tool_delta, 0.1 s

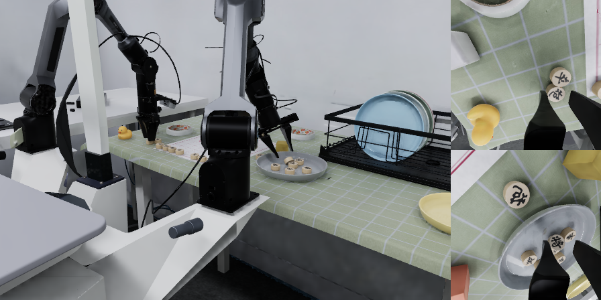R 155 328 1026, 40 91 -13, 91 -38 16, 38. L -243 345 1234, 0 100 0, 51 0 -86, 33. Camera 372, 0 30 95, 100 0 0

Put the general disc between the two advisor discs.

R500502502500500500501 L500500500500500500499
